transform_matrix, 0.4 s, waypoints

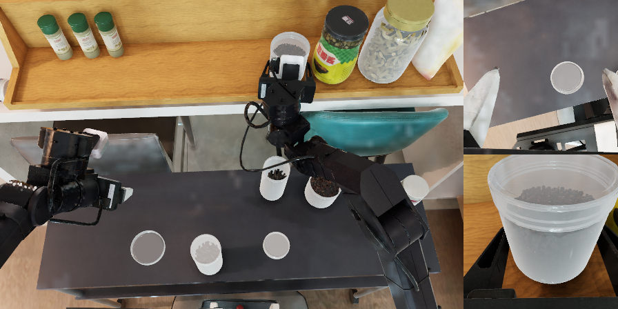R 550 -92 114, 99 -10 -13, -10 -99 2, 77. L 283 270 78, 45 -10 -89, -23 -97 0, 89. Camera 6 15 776, 45 1 -89, 2 -100 -1
right matrix: 0.129 -0.100 0.987 0.550 0.007 -0.995 -0.102 -0.092 0.992 0.020 -0.128 0.114; gripper: 0.077
left matrix: 0.863 -0.225 0.453 0.283 -0.200 -0.974 -0.103 0.270 0.464 -0.002 -0.886 0.078; gripper: 0.089

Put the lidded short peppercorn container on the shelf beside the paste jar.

right matrix: 0.102 -0.092 0.990 0.548 -0.007 -0.996 -0.092 -0.089 0.995 0.003 -0.103 0.125; gripper: 0.037
left matrix: 0.863 -0.225 0.452 0.283 -0.200 -0.974 -0.104 0.270 0.464 -0.001 -0.886 0.078; gripper: 0.088
